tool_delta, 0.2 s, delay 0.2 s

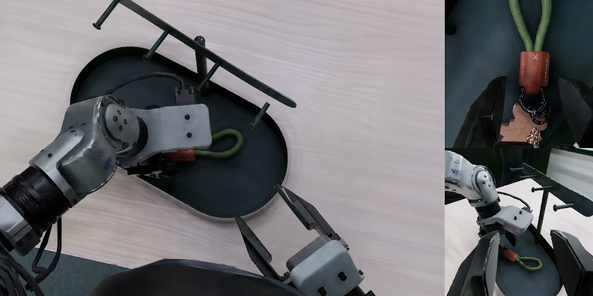R 40 600 62, -58 18 79, 80 0 59, 42. L -64 785 156, 39 92 3, 10 -1 -100, 44. Camera 807, 0 98 20, 100 0 0

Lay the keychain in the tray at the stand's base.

R500500500500500500501 L484503440500516500501
